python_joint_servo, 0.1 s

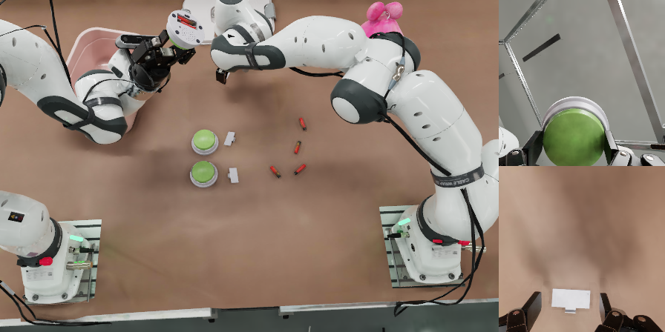R joints 45 56 -3 -68 6 130 154, 558 24 34, 3 9 -99, -91 40 1, 64. L joints -15 13 -16 -146 -133 54 92, 342 105 478, 1 -62 78, -38 72 57, 66. Camera -272 -23 1195, 39 -1 -92, -5 -100 -1
right.servo_j([0.787, 0.979, -0.046, -1.187, 0.102, 2.264, 2.695])
right.gripper.move(0.064)
left.servo_j([-0.269, 0.229, -0.275, -2.542, -2.329, 0.949, 1.609])
left.gripper.move(0.066)

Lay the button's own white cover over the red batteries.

right.servo_j([0.828, 1.044, -0.110, -1.128, 0.173, 2.266, 2.705])
left.servo_j([-0.269, 0.229, -0.275, -2.542, -2.329, 0.949, 1.610])
left.gripper.move(0.027)
